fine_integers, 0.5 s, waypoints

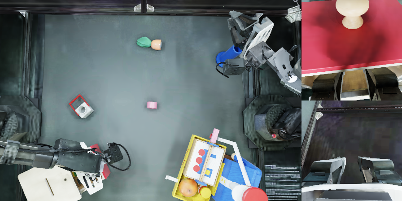R 281 -241 262, 80 53 -26, 21 15 97, 22. L -157 217 59, -23 37 -90, -90 -43 6, 23. Camera -7 3 835, 11 -4 -99, -1 -100 4
28115,-24125,26217,9903,18703,14255,2158,-15738,21699,5921,-24370,15504,6033,2299

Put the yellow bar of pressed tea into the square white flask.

28114,-24136,26205,9911,18692,14256,2182,-16213,22009,5079,-24279,15749,5931,2368
